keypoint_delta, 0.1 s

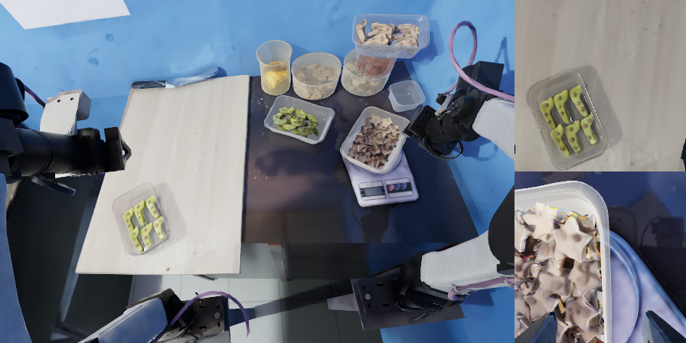R 323 598 377, -9 90 43, 78 33 -53, 44. L -324 384 240, -6 88 47, 99 1 11, 90. Camera 703, -10 89 45, 99 11 0

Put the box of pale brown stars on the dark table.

R498499495494501496501503490 L500500500
